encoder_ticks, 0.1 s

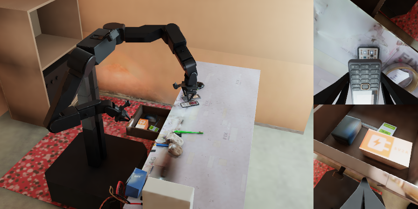R joints 19 29 48 -124 -5 -26 41, 210 -83 -41, 65 34 -68, 46 -89 -1, 0. L joints 91 -18 -114 66 -7 -67 22, 516 127 63, -6 -6 -100, -59 81 -2, 50. Camera 900 -1533 1167, -28 78 -56, 94 33 0
2266,2381,2590,643,1992,1750,2518,0,3080,1848,755,2803,1968,1287,2293,50

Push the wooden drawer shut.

2185,2363,2562,677,1945,1771,2546,1,3063,1854,745,2796,1959,1292,2301,8
